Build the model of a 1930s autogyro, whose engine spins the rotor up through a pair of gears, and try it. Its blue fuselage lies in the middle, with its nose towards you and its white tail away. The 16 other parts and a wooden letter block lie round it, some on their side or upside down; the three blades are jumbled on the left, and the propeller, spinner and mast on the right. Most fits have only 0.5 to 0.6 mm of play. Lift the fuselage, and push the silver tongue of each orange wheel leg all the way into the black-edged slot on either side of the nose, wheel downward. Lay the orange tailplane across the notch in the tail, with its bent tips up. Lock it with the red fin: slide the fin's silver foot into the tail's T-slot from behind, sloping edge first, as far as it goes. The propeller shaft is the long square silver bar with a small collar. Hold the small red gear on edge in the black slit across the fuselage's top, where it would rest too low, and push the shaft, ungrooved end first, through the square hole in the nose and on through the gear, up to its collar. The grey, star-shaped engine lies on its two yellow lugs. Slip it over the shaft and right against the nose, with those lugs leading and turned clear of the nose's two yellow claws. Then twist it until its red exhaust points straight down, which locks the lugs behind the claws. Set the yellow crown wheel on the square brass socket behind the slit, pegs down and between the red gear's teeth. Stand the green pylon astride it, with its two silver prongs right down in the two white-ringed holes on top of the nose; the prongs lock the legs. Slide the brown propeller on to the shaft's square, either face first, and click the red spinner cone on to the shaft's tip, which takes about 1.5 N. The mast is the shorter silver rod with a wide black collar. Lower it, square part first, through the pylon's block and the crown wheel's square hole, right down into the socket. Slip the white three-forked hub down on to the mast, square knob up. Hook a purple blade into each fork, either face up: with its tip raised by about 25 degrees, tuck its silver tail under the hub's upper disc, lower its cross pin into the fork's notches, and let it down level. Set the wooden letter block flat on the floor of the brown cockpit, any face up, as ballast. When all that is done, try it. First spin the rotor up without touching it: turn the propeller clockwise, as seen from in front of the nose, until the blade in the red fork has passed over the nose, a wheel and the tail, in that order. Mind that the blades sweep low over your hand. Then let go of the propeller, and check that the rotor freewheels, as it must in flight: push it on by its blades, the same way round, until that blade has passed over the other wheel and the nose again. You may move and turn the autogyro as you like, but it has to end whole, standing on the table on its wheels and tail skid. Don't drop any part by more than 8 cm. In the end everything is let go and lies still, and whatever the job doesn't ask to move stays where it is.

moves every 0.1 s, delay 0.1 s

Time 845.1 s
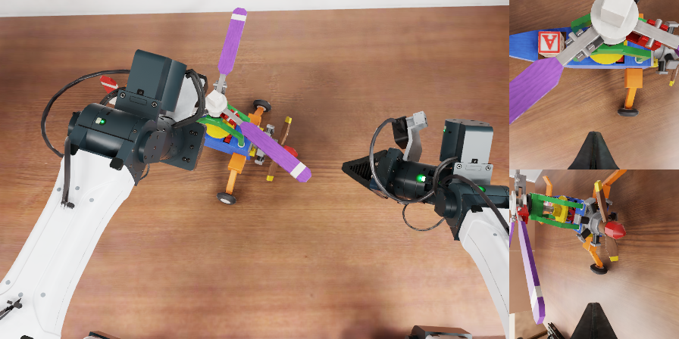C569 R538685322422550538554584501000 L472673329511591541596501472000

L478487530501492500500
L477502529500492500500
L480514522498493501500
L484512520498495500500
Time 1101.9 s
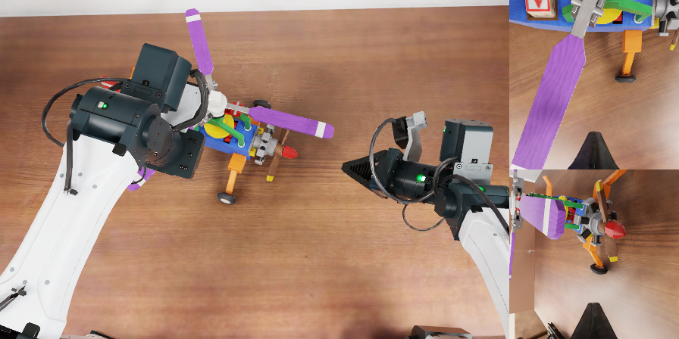C569 R538685322422550538554584501000 L471674321507596525595501470000

hold
hold
hold
hold
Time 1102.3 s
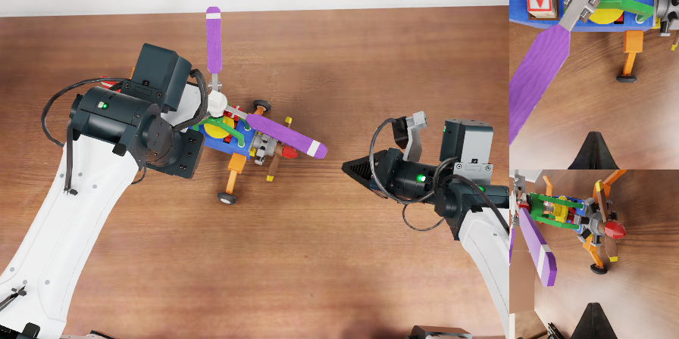C569 R538685322422550538554584501000 L471674321507596526596501471000

hold
hold
hold
hold
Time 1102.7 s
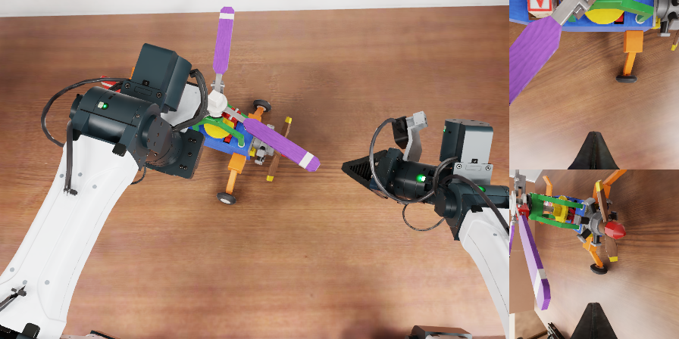C569 R538685322422550538554584501000 L471674321507596526596501471000

hold
hold
hold
L494490514500498500500
L487479528500495500500
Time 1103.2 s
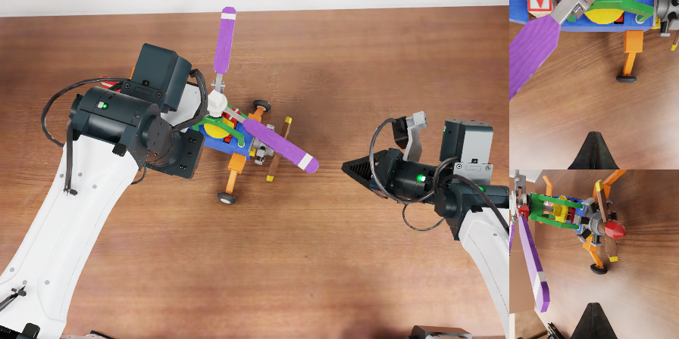C569 R538685322422550538554584501000 L470674321506597525596501471000

L485485539501493500500
L486502538499493500500
L488513529497495500500
L491513524497496500500
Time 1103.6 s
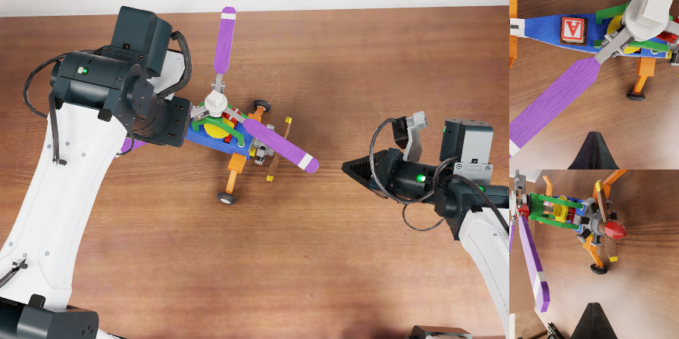C569 R538685322422550538554584501000 L465669332504596528598501480000

L493512519498497500500
L496512517
L496513515
L497513515499499500500
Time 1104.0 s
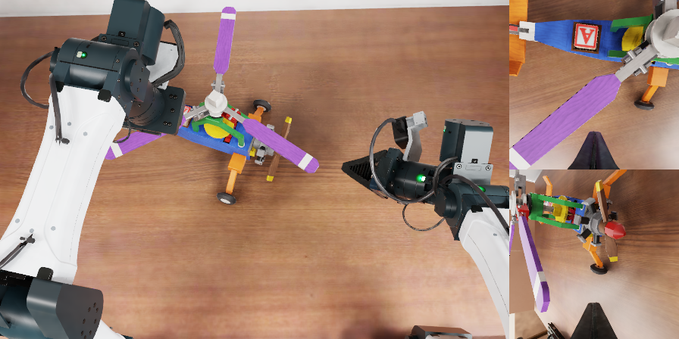C569 R538685322422550538554584501000 L463671336503596527598501483000

L497513514
L498513513499499500500
L497514513
L497513511
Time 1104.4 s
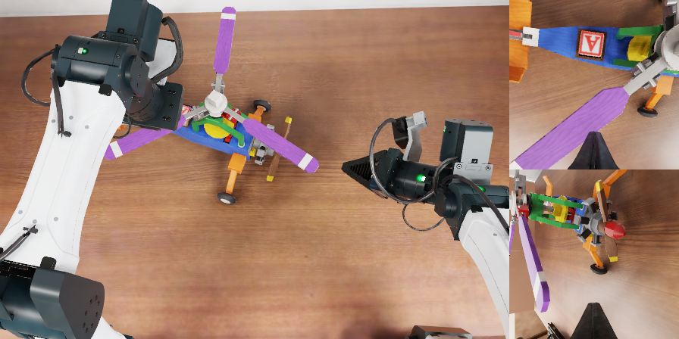C569 R538685322422550538554584501000 L462672338503596528599501484000

L498513509
L499512507
L499511506
L499511506
